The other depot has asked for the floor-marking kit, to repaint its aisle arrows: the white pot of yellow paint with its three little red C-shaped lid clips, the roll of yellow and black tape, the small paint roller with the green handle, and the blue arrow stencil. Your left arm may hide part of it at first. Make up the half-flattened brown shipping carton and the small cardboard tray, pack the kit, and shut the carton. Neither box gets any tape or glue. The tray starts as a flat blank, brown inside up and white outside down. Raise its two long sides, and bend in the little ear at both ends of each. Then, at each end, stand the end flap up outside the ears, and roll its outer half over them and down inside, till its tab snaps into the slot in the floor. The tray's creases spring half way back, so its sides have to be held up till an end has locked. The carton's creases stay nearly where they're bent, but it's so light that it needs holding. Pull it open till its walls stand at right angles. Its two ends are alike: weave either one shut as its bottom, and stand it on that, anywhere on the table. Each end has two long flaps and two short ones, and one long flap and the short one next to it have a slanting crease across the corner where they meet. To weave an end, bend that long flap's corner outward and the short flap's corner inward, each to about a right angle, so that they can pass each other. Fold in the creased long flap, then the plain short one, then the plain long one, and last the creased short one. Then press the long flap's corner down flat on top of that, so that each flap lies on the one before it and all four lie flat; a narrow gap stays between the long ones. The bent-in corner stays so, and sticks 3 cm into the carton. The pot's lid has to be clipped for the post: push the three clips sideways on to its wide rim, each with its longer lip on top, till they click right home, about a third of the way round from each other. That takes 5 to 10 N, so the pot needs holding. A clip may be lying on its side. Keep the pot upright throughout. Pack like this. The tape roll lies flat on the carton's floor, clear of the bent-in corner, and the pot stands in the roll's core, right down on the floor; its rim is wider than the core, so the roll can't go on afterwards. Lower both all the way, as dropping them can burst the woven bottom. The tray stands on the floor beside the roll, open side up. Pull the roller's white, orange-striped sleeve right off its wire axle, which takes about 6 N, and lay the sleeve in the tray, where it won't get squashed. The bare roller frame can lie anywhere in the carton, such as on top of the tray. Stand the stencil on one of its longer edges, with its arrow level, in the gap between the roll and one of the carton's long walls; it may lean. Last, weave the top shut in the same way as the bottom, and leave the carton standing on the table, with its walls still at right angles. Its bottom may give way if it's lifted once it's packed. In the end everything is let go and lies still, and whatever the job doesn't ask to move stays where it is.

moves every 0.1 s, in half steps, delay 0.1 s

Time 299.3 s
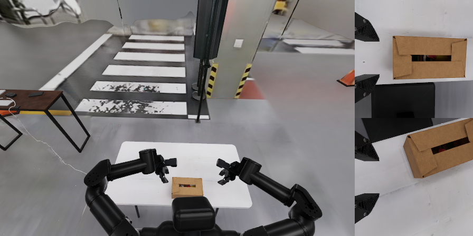C546 R584776362471595511536500593059e643691290 L488770362529596494497495400059e408688320

hold
hold
hold
hold
hold
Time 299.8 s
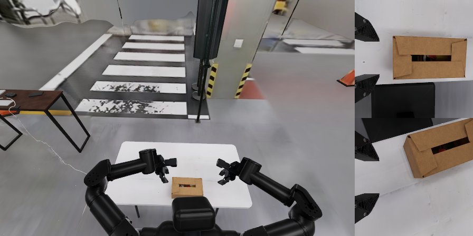C546 R584776362471595511536500593059e643691290 L488770362529596494497495400059e408688320

done
